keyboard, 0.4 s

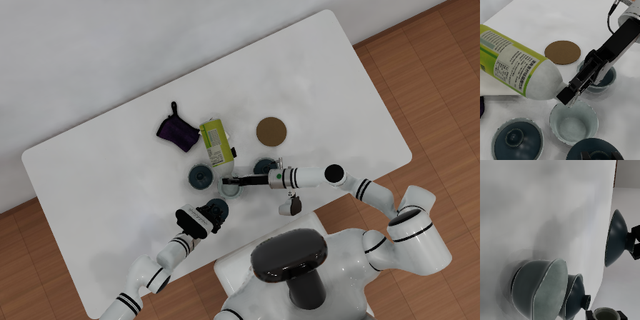R -37 1290 122, -91 42 1, -41 -88 -25, 26. L -77 1271 29, 39 79 47, 77 0 -64, 26. Camera 1402, 0 99 14, 100 0 0

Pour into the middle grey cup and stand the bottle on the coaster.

R> f5 s1 i2 q1 x11 L> x11
